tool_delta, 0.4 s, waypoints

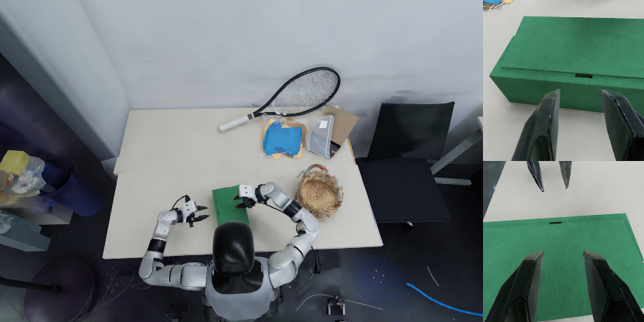R -30 1035 404, -83 56 -8, -9 2 100, 29. L -157 1073 380, 86 41 31, 34 1 -94, 30. Camera 1174, -1 86 50, 100 1 0

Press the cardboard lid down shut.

R509500497500503498501 L500501500502500499501
